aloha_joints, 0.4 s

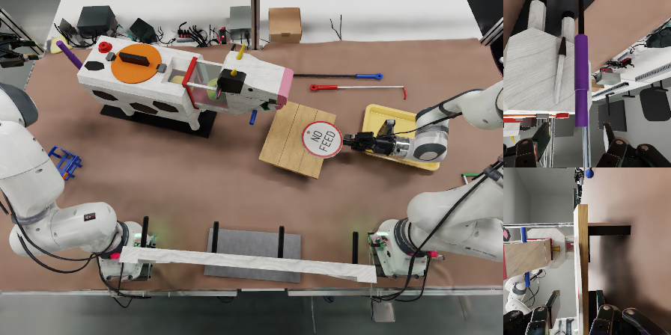R joints -28 27 11 -149 86 101 -85, 385 -365 95, 24 96 -13, -2 -13 -99, 40. L joints 14 41 47 -73 -81 65 -57, 624 794 368, 38 -82 -42, 91 42 1, 59. Camera -85 10 1040, 35 2 -94, 0 -100 -2
[0.248, 0.718, 0.816, -1.277, -1.421, 1.134, -1.001, 0.70, -0.485, 0.464, 0.190, -2.602, 1.504, 1.762, -1.492, 0.48]

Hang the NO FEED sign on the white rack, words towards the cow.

[0.248, 0.718, 0.816, -1.277, -1.421, 1.134, -1.001, 0.70, -0.414, 0.613, 0.182, -2.260, 1.151, 1.674, -1.272, 0.47]
